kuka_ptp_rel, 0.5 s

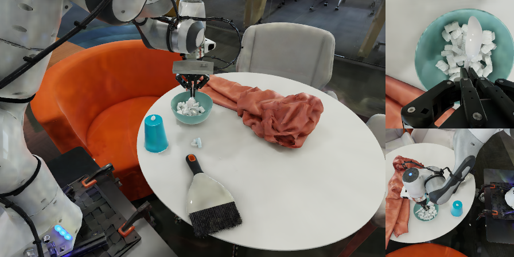R joints -18 35 30 -109 -25 139 -16, 621 122 112, 2 1 -100, -67 75 -1, 6. Camera 28 -496 701, 51 54 -67, 72 -69 -1

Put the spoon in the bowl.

PTP_REL {A1 0.31, A2 0.02, A3 -0.30, A4 0.10, A5 0.20, A6 -0.01, A7 -0.12}
GRIP(0.3)
